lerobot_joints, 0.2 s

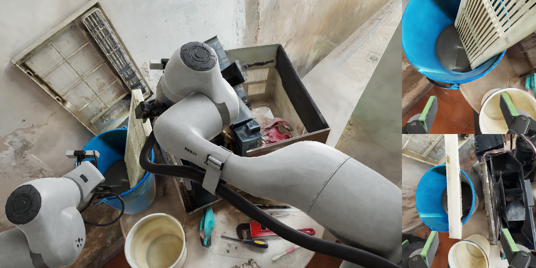R joints 14 1 27 -95 8 125 29, 502 156 509, 29 41 -87, 24 -91 -34, 91. L joints 4 -62 6 -161 1 127 12, 351 353 383, 46 0 -89, -4 -100 -2, 91. Camera 0 3 1140, 57 5 -82, -4 -100 -9
{"right_j1.pos": 13.8, "right_j2.pos": 0.5, "right_j3.pos": 27.0, "right_j4.pos": -95.4, "right_j5.pos": 7.6, "right_j6.pos": 125.0, "right_j7.pos": 29.0, "right_grip.pos": 100, "left_j1.pos": 4.1, "left_j2.pos": -61.7, "left_j3.pos": 5.7, "left_j4.pos": -161.2, "left_j5.pos": 1.4, "left_j6.pos": 126.9, "left_j7.pos": 11.7, "left_grip.pos": 100}

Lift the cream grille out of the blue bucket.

{"right_j1.pos": 16.3, "right_j2.pos": 10.0, "right_j3.pos": 28.1, "right_j4.pos": -85.5, "right_j5.pos": 3.9, "right_j6.pos": 125.0, "right_j7.pos": 32.5, "right_grip.pos": 100, "left_j1.pos": 4.1, "left_j2.pos": -61.7, "left_j3.pos": 5.7, "left_j4.pos": -161.2, "left_j5.pos": 1.4, "left_j6.pos": 126.9, "left_j7.pos": 11.7, "left_grip.pos": 100}
